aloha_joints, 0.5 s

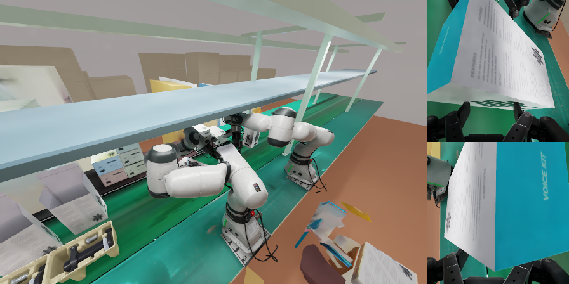R joints -86 -69 96 -122 83 65 -98, 351 -30 119, -53 39 -75, 77 -15 -62, 71. L joints -111 -79 100 -128 41 108 47, 379 128 114, -51 -49 -71, -85 16 50, 70. Camera -245 678 790, 67 -52 -53, -61 -79 1
[-1.942, -1.384, 1.750, -2.230, 0.720, 1.887, 0.816, 0.79, -1.505, -1.213, 1.677, -2.128, 1.453, 1.139, -1.713, 0.79]

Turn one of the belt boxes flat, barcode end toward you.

[-2.144, -1.428, 1.894, -1.981, 0.543, 1.752, 0.830, 0.79, -1.785, -1.248, 1.907, -1.855, 1.489, 0.997, -1.625, 0.79]
